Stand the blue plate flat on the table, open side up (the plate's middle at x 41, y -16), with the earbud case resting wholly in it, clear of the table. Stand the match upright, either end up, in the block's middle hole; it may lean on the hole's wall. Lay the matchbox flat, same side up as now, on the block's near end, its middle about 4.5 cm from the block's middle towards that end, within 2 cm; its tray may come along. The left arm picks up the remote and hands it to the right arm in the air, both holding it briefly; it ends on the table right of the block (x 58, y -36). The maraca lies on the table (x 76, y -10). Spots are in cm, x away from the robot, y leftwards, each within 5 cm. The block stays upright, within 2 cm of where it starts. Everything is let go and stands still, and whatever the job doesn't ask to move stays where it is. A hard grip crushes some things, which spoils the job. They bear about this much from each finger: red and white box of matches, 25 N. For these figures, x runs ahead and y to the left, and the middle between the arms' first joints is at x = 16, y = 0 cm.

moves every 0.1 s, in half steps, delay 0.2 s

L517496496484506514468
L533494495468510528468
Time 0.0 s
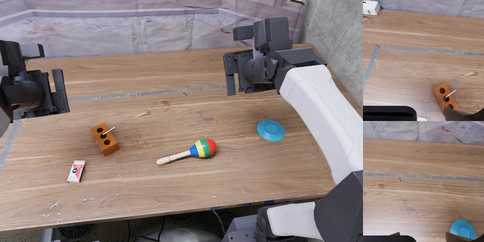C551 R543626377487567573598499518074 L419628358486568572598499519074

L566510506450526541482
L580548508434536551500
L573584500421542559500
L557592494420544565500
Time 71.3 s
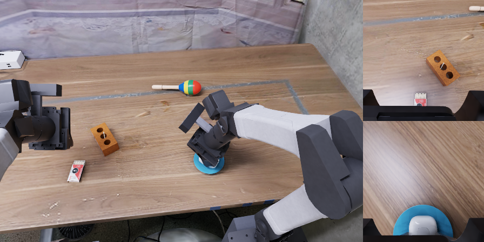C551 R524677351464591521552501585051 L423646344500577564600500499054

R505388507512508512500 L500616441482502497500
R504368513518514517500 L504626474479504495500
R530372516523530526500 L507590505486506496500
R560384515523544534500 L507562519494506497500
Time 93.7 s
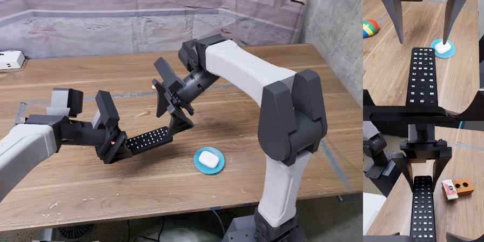C551 R488643356426558465459503591074 L466653345574558534542499409049

R482542497
R488532502504504501500
R493524503502504498500
R498518502
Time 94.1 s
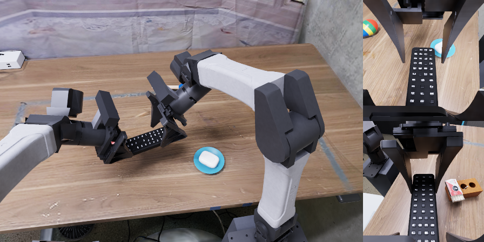C551 R484650354426557464459503591074 L466653345574558534542499409049

R500512502
R504510501
R504508501
R506508501
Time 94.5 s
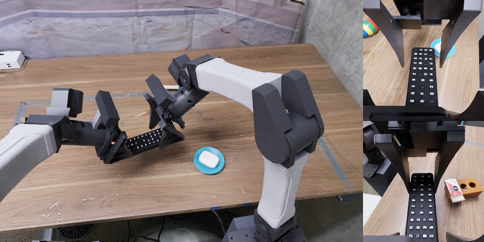C551 R482652354426557465459502591074 L466653345574558534542499409049

R506508499
R506506499
R504502501
hold
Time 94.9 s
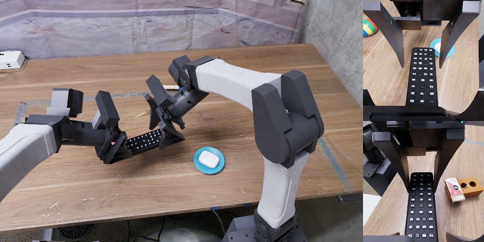C551 R483653354426557465460503591074 L466653345574558534542499409049

R502496502
hold
R500496500
R500496500
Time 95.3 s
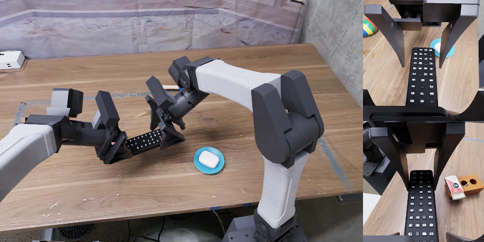C551 R483654354426558466460504592074 L466653345574558534542499409049

R500496500
R500496500
R500496500
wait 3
R500500500500500500460
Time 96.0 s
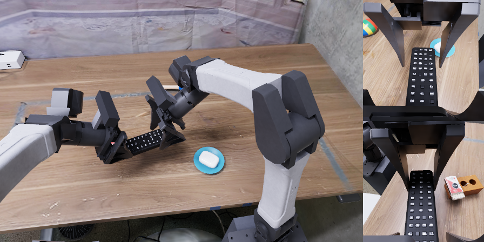C551 R483654354426558466460503592074 L466653345574558534542499409049

R500500500500500500460
R500500500500500500460
R500498502500500500460
R500500502500500500460 L503502496
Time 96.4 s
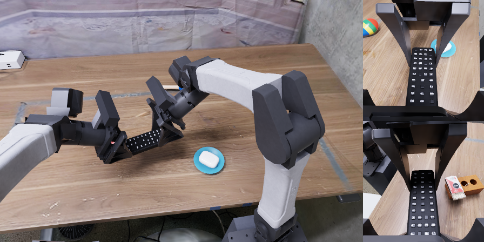C551 R483654353426558466460503592049 L466653345573559534543500410049

R500500502500500500460
hold
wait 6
L502502498498502498527
L502502498498502498527
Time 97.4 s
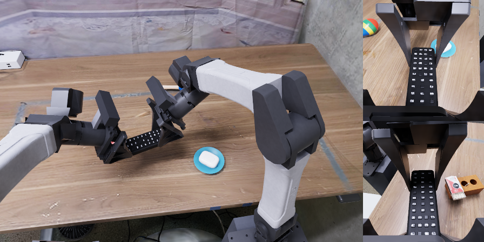C551 R483654353426558466460503592049 L466653345573559534543500410049

L502502498498502498526
L498504500498500500506
L496504501
L496504501
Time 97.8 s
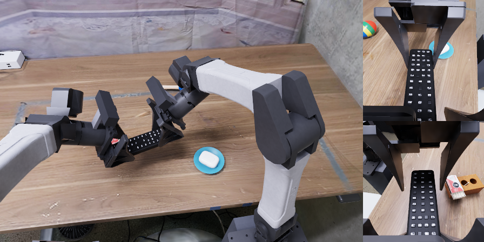C551 R483654354427559466460503592049 L467653345575557533541498409075

L496502501
L479460479506506503500
L464416454510514503500
R519488511502496502490 L437410448510512503500
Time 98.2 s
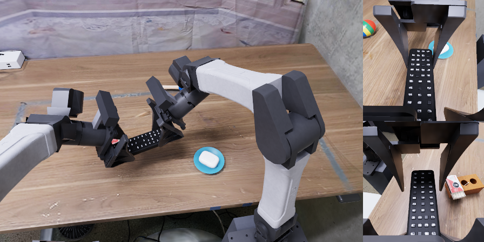C551 R483654354427559466460503592049 L467653345575557533541498409074

R542480520505492505490 L417420447510506501500
R578480536503500505490 L413468447498502500500
R611490542498508502490 L421504444486500498500
R637498546492520499490 L446506458488500496500
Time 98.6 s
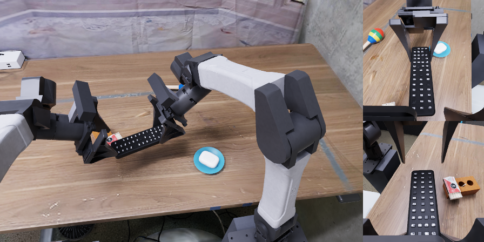C551 R486651356426559468459499591049 L456641341575557535540504408074

R646496550492526501490 L461500474494500497500
R650498554494532501490 L482490487
R651500558493534503490 L491486495
R651510560493538503490 L496490499
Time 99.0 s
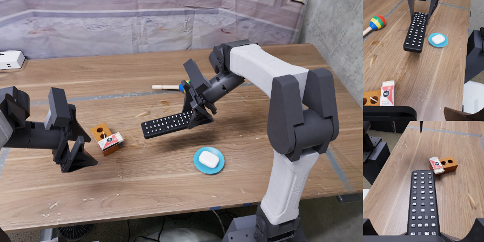C551 R508649368422560480473497596049 L446643336574558533543497410074

R651516562495538503490 L496492499
R649526558493540503490 L495492503
R647532560495540503490 L495492503
R647544560495538503490 L495494503
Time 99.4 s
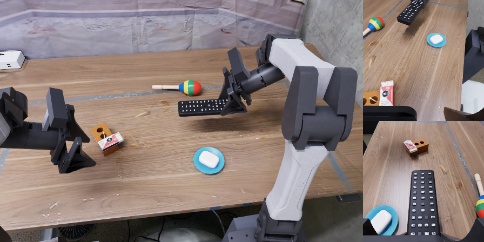C551 R531649380420559498495496600049 L446642335575558532541497409074

R645552561497538504490 L496496501
R639566561498534502490
R632576562500532502490
R599588545500524502490
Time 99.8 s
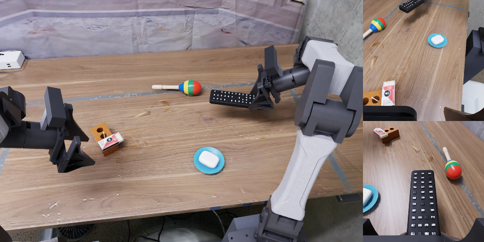C551 R557654391421559517519497598049 L446641335575557533542498409074

R569596526497518504490
R530586504493510505490
R507578493491506507490
R496566487491504507490
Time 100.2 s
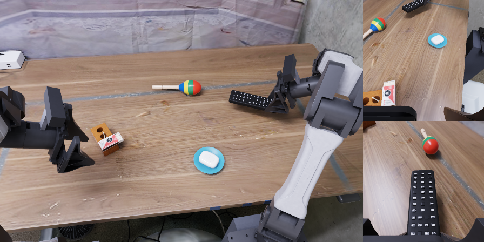C551 R576666398425559529534497594049 L445641335575557533542498409074

R494556487491502507490
R496544489493502507490
R496540489493502507490
R494534489493502507490
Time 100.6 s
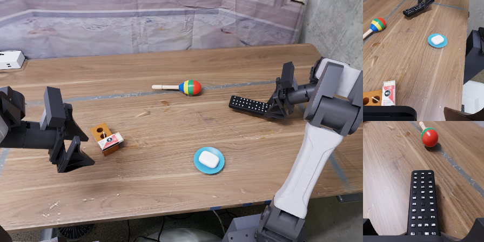C551 R576673398424559528535499594049 L445641335575557533542498409074

R494532487493502507490
R494530487493502507490
R492530487493502507490
R492530487493502507490
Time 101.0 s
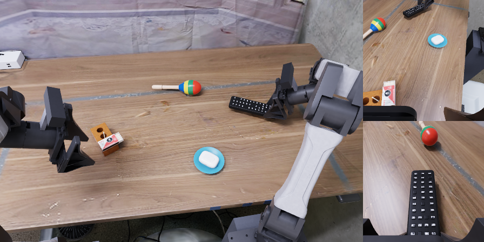C551 R576673399424559529535499594049 L445641335575557533542498409074

R492530485491502507490
R494524489493502507490
R497512493495502505490
hold
R500496500
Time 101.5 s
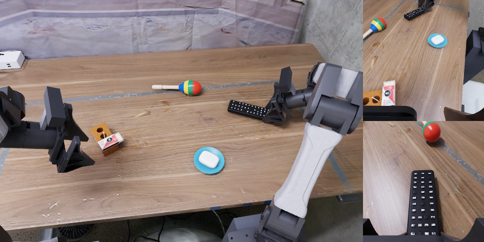C551 R575677397423559527535503594049 L445641335575557533542498409074

R502496500
hold
hold
hold
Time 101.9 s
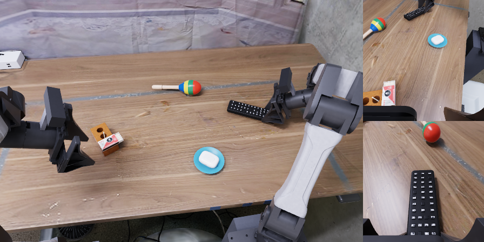C551 R575678397423558527535503594049 L445641335575557533542498409074

hold
hold
hold
R500498500500500498526
R500498500500500498526
